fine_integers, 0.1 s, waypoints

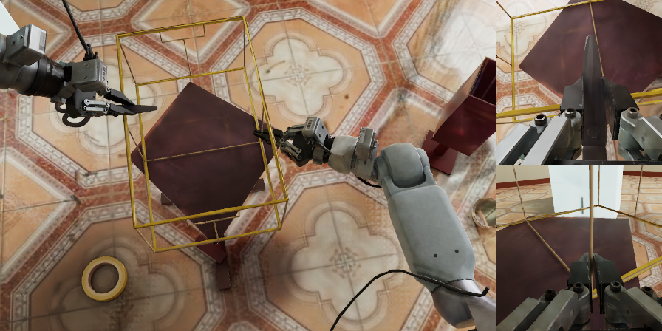R 574 46 320, 21 96 -17, 98 -21 1, 5. L 515 273 467, 21 -59 -78, -97 -20 -11, 16. Camera 127 4 1186, 39 6 -92, 14 -99 0
57429,4609,31974,-15011,-12216,-12711,529,51521,27265,46687,20520,-17368,8152,1600

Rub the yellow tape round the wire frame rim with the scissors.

57230,4333,31202,-15247,-12235,-12515,0,52485,27791,46493,20474,-17229,8075,0
